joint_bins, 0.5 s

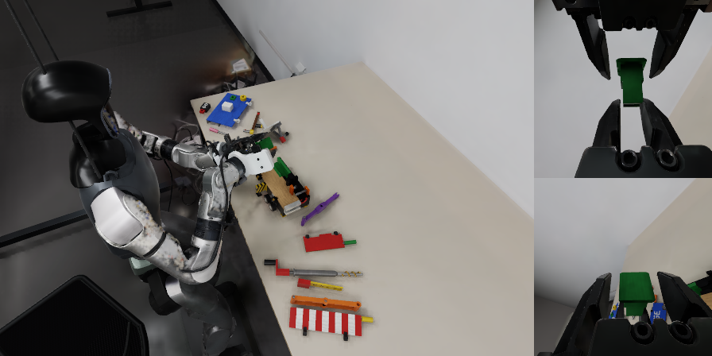R joints -29 -23 27 -28 90 2 -47, 356 -9 224, 91 42 -7, 19 -54 -82, 47. L joints -22 32 -45 -12 33 12 29, 345 20 200, 80 -40 45, 19 -54 -82, 18. Camera 117 -545 792, 26 58 -77, 92 -40 0

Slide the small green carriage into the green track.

146 117 125 98 130 128 118 148 128 128 128 128 128 128 128 0
